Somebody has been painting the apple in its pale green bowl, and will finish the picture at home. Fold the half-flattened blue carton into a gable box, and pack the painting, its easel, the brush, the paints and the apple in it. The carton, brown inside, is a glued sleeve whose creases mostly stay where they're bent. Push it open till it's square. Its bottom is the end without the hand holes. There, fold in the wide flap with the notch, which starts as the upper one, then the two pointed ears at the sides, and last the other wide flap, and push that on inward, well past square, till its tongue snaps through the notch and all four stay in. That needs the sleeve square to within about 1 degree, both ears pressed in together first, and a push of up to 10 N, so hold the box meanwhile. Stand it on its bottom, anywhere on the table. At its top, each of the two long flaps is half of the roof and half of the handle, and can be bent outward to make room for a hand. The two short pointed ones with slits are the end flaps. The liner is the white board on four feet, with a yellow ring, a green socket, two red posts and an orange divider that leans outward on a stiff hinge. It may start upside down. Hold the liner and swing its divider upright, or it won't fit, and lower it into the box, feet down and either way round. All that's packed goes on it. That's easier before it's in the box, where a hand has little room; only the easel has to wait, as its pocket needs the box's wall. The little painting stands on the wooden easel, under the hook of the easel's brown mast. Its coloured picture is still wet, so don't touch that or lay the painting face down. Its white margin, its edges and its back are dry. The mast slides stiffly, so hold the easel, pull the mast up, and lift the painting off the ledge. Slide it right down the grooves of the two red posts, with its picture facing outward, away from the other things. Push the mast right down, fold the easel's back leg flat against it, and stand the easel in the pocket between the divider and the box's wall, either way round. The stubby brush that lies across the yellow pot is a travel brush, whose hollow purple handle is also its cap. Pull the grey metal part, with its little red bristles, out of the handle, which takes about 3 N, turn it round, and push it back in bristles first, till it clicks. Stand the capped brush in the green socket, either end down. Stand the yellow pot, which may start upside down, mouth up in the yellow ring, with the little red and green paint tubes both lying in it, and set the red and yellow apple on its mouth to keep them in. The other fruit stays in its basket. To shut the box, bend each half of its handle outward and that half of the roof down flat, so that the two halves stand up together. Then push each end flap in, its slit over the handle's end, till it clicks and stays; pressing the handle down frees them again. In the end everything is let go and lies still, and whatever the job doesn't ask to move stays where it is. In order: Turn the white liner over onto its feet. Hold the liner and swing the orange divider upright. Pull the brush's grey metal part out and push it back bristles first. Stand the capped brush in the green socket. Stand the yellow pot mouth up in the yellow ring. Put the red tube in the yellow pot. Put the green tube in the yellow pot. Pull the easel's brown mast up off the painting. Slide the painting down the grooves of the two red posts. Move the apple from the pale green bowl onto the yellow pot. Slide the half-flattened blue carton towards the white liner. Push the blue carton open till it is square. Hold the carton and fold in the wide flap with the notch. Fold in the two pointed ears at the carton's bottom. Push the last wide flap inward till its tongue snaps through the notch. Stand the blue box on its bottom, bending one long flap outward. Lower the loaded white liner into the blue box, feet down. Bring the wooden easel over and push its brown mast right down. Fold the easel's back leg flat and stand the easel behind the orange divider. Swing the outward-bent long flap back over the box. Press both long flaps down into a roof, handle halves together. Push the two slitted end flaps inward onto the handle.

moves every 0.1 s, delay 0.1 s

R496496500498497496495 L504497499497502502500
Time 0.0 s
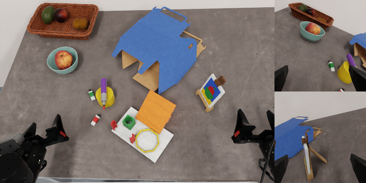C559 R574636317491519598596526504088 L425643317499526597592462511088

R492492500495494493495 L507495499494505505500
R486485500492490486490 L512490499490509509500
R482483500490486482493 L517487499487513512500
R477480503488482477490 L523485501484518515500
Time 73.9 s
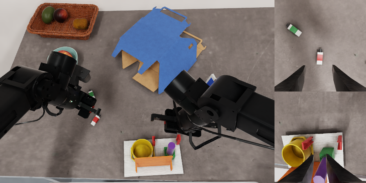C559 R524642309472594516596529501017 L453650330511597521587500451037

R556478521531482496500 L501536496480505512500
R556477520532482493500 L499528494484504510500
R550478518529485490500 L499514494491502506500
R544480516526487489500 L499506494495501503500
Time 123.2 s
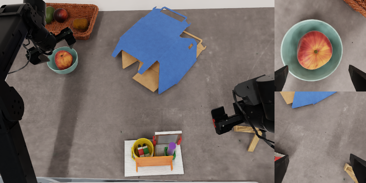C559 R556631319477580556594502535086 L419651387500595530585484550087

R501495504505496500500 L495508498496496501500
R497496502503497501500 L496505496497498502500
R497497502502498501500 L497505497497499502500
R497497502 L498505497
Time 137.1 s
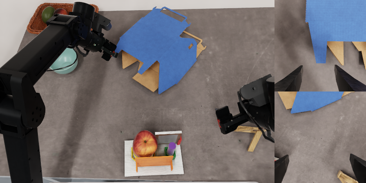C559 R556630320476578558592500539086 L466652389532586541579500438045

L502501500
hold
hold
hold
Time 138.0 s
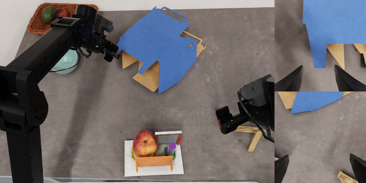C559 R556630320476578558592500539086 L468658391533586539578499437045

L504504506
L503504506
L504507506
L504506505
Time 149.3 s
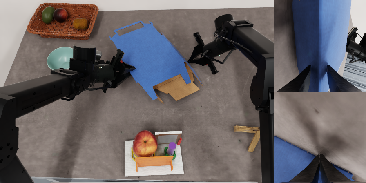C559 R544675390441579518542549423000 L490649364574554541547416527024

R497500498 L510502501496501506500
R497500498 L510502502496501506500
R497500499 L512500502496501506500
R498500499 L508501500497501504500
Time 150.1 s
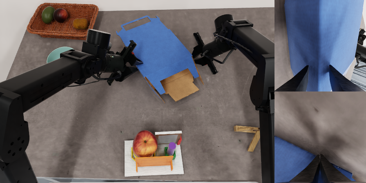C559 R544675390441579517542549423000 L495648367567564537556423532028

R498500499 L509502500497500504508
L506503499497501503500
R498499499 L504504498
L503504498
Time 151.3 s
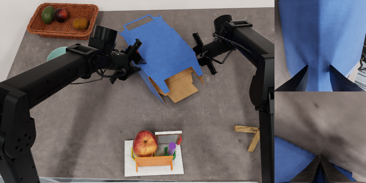C559 R543675389439578517541549423000 L497648367565568535559427534029

R502500501
R502500501
R502500501 L503499501500500501500
R502500501 L505499502499500502500
R502500501 L506500503499500503500
L506500504498499504500
L503501503499499503500
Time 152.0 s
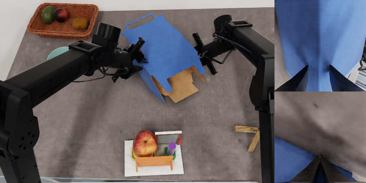C559 R543675389440578517542548423000 L500648368563570533561429535028

hold
R515489508 L492491499500499501514
R528478515 L487480496
R523469512504499498500 L494477508499499503490
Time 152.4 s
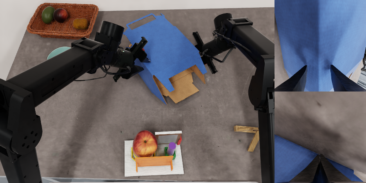C559 R545671392439577516542549423000 L500646366562571532562430535040

R514467503506497496500 L503479522498499506483
R500464499508494494500 L506489527495499509490
R498470502508495495500 L501500515495498509500
R501470502509496495500 L507507511496498506476
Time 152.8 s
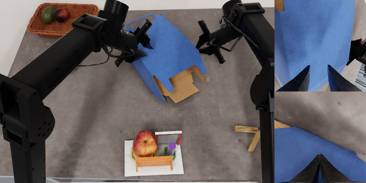C559 R545659392440578517548552429000 L504637375559575530566434536024

R504469502510496494500 L517510515498498503476
R501461502512494493500 L524513518499498502490
R502470504510496495500 L513511512499498503500
R501472501510495494500 L500511506499497503500
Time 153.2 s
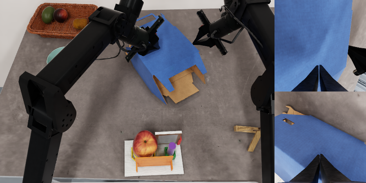C559 R544647391442579522555557439000 L513641380558576528567435536000

R501470500512494492500 L492512504499497502500
R500467501513493493500 L492513506500497502500
R498463501515492492500 L492512506501497501500
R497465499516491491500 L493512506501497501500
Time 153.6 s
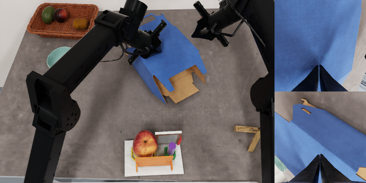C559 R541637390445579526564560452000 L513645379558577527568436537000

R501474500512494492500 L493510506501497501500
R500473500514493493500 L490514504500497502500
R500473497516492491500 L488520503499497503500
R498469496520491490514 L488519503499497503500
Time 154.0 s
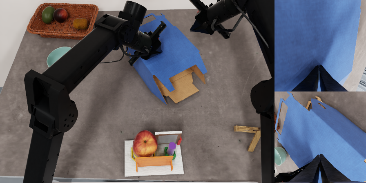C559 R539628387449580531574559467000 L514645380560574530566433535000

R495466497522490490510 L488518503498497504500
R496472497522490489517 L487519502497496506500
R498478496521490489510 L487519501497496506500
R499482496521491489518 L486519502497496506500
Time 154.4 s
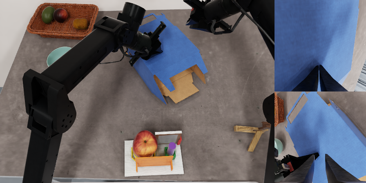C559 R534619382452578541583555492019 L514645380561573530565432533000

R499483495522491489513 L486519502496496506500
R499487494523491489518 L488517501497496506500
R499490493523491489512 L489517501497497506500
R500495492523492489518 L489516501497497506500
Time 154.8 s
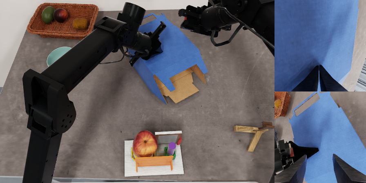C559 R532617376455574550589544515042 L514645380562573530565431533000

R500499491523493490513 L489517501497497506500
R501504490524493490518 L489517501497497506500
R501507490524493490513 L489517501497497506500
R502512491523494490518 L489516501497497505500
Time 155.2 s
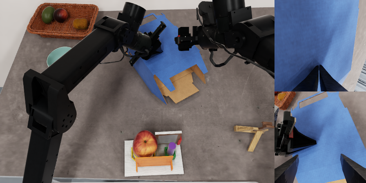C559 R530623368457567560590527534064 L514645380561573530565432534000

R503515492522495492513 L489516501498497505500
R504512495519497494507 L489516501498497505500
R504508499516499496513 L489516501497497506500
R504504501514500497512 L489517500497497506500
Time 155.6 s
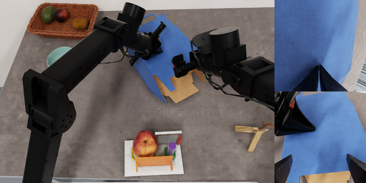C559 R530633362458560568589512544081 L514645380562573530565432533000

R504503502511500497507 L489517500497497506500
R504500503510500498500 L489516501497497506500
R504498503509501499500 L489516500497497506500
R504497504508501499500 L489517500497497506500
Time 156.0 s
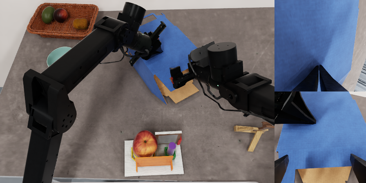C559 R530638360458557571588506547087 L514645380561573530565432534000

R504495505508501500500 L489517501497497506500
R504495504507501500500 L489516501497497505500
R504496504507501500500 L489516500497497505500
R504496504507502499500 L489516500498497505500
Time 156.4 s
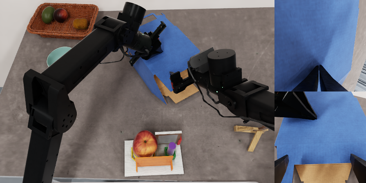C559 R529641359458555572587504549087 L514645380561573530565432533000

R505493505506502500500 L489517500497497506500
R504491506505502500500 L489517500497497506500
R505490506505502501500 L489517500497497506500
R505490506505502501500 L489517501497497506500
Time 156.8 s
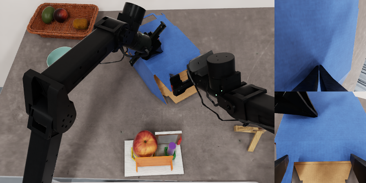C559 R529641359458555573587502549087 L514645380562573530565431533000

R505490506505502501500 L489516501497497506500
R505490507505502501500 L489516500497497506500
R503493505503502500500 L489517500497497506500
R502496503 L489517501497497506500
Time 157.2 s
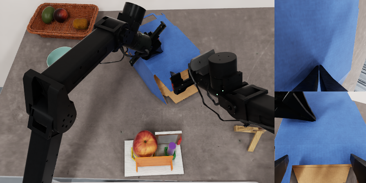C559 R530640360459552575588501548087 L514645380561573530565432533000

R501498501 L489517500497497506500
L489516500497497505500
L489516501497497505500
L489517501497497506500
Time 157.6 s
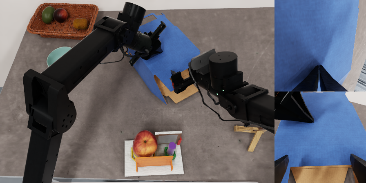C559 R531639360459551575588501547087 L514645380561573530565432533000

L489516500497497506500
L489516500497497506500
R499510504500499500500 L487517499497497506500
R499521508500498500500 L485517498497497506500
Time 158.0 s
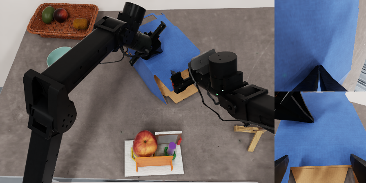C559 R530640361459551576588500547087 L514645380562573530565432533000

R499524508 L485517498497497506500
R498520505 L486517499497497506500
R495514507 L487517499497497506500
R495515509 L487517499496497506500
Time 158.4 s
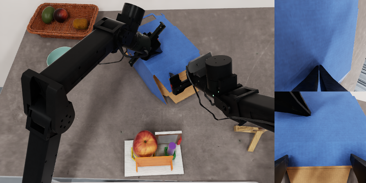C559 R530647363458551575588500548087 L514645380562572531565431533000

R494513511 L487517499496497506500
R492510512 L487517499496497506500
R495506508 L487517499496497506500
R499504503 L489517498496497506500
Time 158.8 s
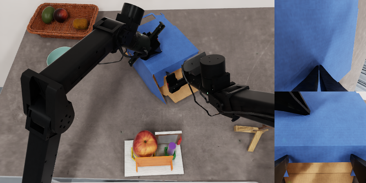C559 R527650367458551575587500549087 L513645380561573531565431533000

R503505487 L490517497496497506500
R507508473 L489517498496497506500
R508509466 L488517498496497506500
R497508468 L489517498496497506500
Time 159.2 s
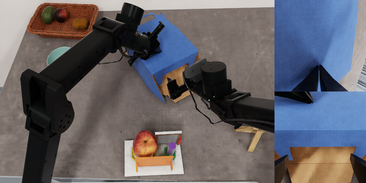C559 R529653359458552574587500549087 L513645380561573531565431533000

R485509471 L489517498496497506500
R480510473 L489517498496497506500
R485520482 L489517498496497506500
R490529491 L489517498496497506500
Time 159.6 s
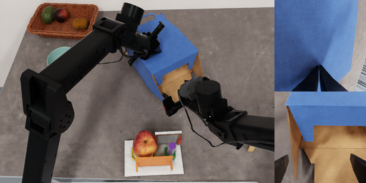C559 R523658349457552574587499550087 L513645380561573531565431533000

R493530495 L489517498496497506500
R506515505 L489517498496497506500
R519504515 L489517498496497506500
R523500522 L489517498496497506500
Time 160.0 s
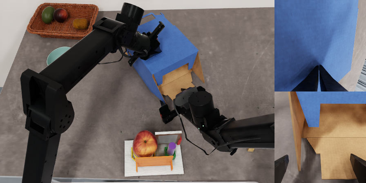C559 R525665350459551575588500548087 L513645380561573531565431533000

R519501524 L488517498496497506500
R513501527 L488517498496497506500
R508501529 L489517498496497506500
R514494510 L489517498496497506500
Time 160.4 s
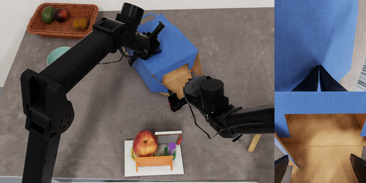C559 R530665361458551575588500548087 L513645380561573531565431533000

R522487490 L489517498496497506500
R521486484 L489517498496497506500
R523491493 L489517498496497506500
R530494502 L489517498496497506500
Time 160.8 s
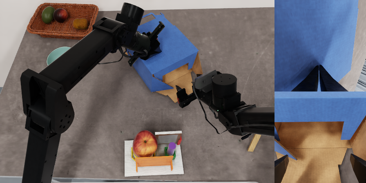C559 R538659359459550576588500548087 L513645380561573531565431533000

R529496505 L489517498496497506500
R517512506 L489517498496497506500
R509529506 L489517498496497506500
R505526504 L489517498496497506500
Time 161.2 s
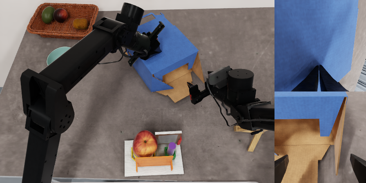C559 R547663362459552575588501548087 L513645380561573531565431533000

R489510497 L489517498496497506500
R474500491 L489517498496497506500
R467501491 L489517498496497506500
R468501496 L488517498496497506500
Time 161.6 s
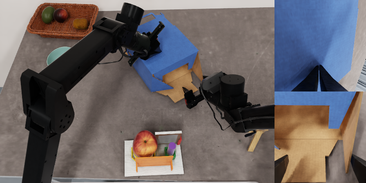C559 R540666360458552575587499549087 L513645380561573531565431533000

R470500507 L488517498496497506500
R471500514 L489517498496497506500
R480501516 L489517498496497506500
R488502516 L489517498496497506500
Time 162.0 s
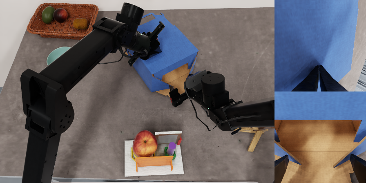C559 R529665364458551575587499549087 L513645380561573531565431533000

R491501516 L489517498496497506500
R490501516 L489517498496497506500
R494501510 L489517498496497506500
R497501504 L489517498496497506500
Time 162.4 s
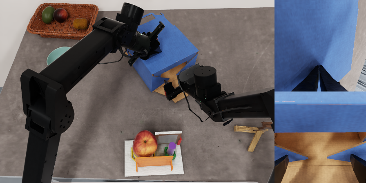C559 R527666369459552575588499548087 L513645380561573531565431533000

R505500487 L489517498496497506500
R513500474 L489517498496497506500
R518499466 L489517498496497506500
R512499479 L489517498496497506500
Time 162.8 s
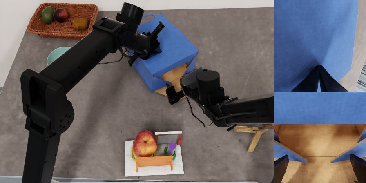C559 R531665361459552575588500548087 L513645380561573531565431533000

R511500479501499500492 L489517498496497506500
R514501474501499501492 L489517498496497506500
R516502471501499501494 L489517498496497506500
R512500478 L489517498496497506500
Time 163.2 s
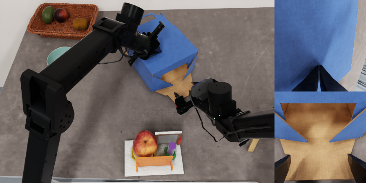C559 R536666352459551575588500548080 L513645380561573531565431533000

R507505485502499501481 L488517498496497506500
R505509490502499501481 L488517498496497506500
R504511491502500501489 L489517498496497506500
R503508493 L489517498496497506500
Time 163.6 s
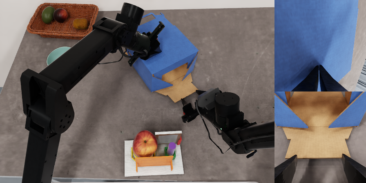C559 R539668347458550576587500548061 L513645380561573531565431533000

R502507495502500501500 L489517498496497506500
R502506496 L489517498496497506500
R503506495501500501500 L489517498496497506500
R503506495 L489517498496497506500
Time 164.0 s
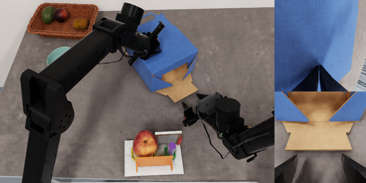C559 R539671346458548577588499548061 L513645380561573531565431533000

R503507495501499501500 L489517498496497506500
R501504496 L489517498496497506500
R500501497 L489517498496497506500
R500500498 L489517498496497506500
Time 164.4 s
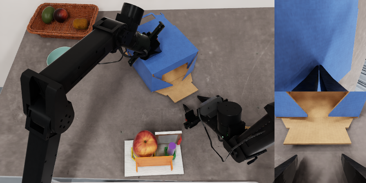C559 R540672345458547578588500548061 L513645380561573531565431533000

R500502498 L489517498496497506500
R500502498 L489517498496497506500
R500502498 L489517498496497506500
R500501498 L489517498496497506500
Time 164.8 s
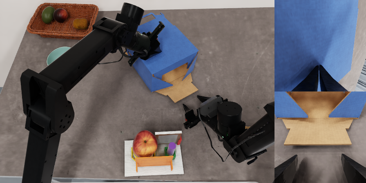C559 R540672345457547577587500549061 L513645380561573531565431533000

L488517498496497506500
L488517498496497506500
L489517498496497506500
L489517498496497506500
L489517498496497506500
L489517498496497506500
R497501505 L488517497496497506500
R494501510 L488517497496497506500
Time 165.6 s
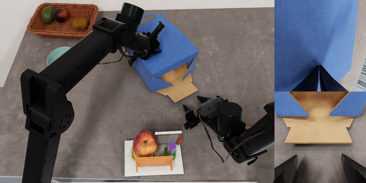C559 R540672345457547577587500549061 L513645380561572531565431533000

R492502513 L488517497496497506500
R492504513 L489517497496498506500
R491493515 L489517497496498506500
R490480518 L489517497495498505500
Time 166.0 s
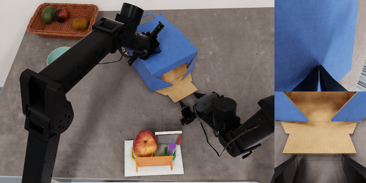C559 R537673350457548576587500550061 L512645381560573533565431533000

R490468520 L491517495495498505500
R491466518 L494516493495499504500
R491474517 L496515493495500504500
R490480518497501500500 L496515493495500504500
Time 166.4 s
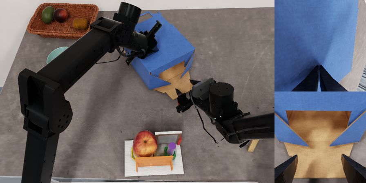C559 R532660357456545577587499550061 L510645382559573534565432534000

R487485523 L496515493495500504500
R485489526 L496515493495500503500
R488497522 L496515493495500503500
R492502516 L496515493495500503500
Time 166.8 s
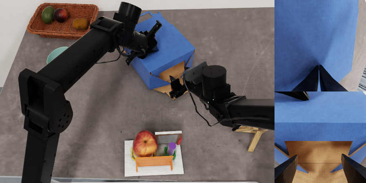C559 R527654367456546577587500550061 L510645382559573534565432534000

R494505513 L496515493495500504500
R493504513 L496515493495500504500
R493505513 L496515493495500503500
R493506513 L496515493495500503500
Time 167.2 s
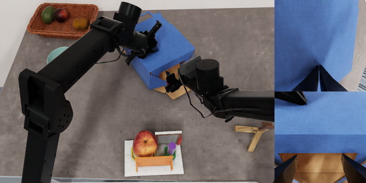C559 R525656371456547577587500550061 L510645382559573534565432534000

R495504509 L496515493495500503500
R498501505 L496515493495500503500
R499499502 L496515493495500503500
R499499502 L496515493495500503500
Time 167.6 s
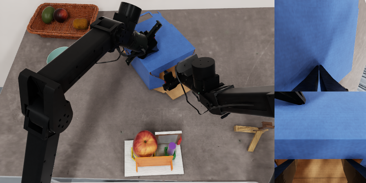C559 R524657373456548576587500550061 L510645382559573534565432534000

R506502489 L496515493495500504500
R513504478 L496515493495500504500
R515504474 L496515493495500503500
R510500486 L496515493495500503500
R507500489 L496515493495500503500
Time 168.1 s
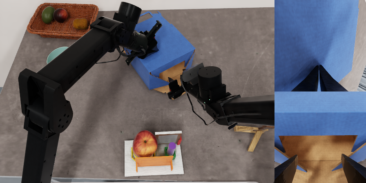C559 R528659365457548576587500549061 L510645382559573534565432534000

R508501488 L496515493495500503500
R508501487 L496515493495500503500
R506500490 L496515493495500504500
R504500492 L496515493495500504500
